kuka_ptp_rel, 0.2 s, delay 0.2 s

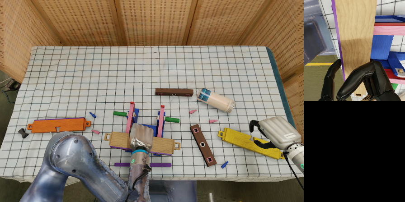R joints 20 -37 3 -102 -93 51 12, 330 -394 202, -9 49 -87, 98 20 1, 29, tips -22 99 109, -40 124 135, -40 85 90, -52 87 72, -66 87 59. L joints -110 -100 -24 -110 -41 96 60, 308 13 143, -17 -14 -97, 98 -14 -15, 64, tips 20 88 122, 39 140 139, 33 85 81, 45 87 64, 61 89 53. Camera 204 -32 850, 37 1 -93, 1 -100 -1

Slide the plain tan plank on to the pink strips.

R: GRIP(34.2)
L: PTP_REL {A1 1.05, A2 1.49, A3 0.45, A4 3.94, A5 0.33, A6 -4.58, A7 3.46}
L: GRIP(69.0)
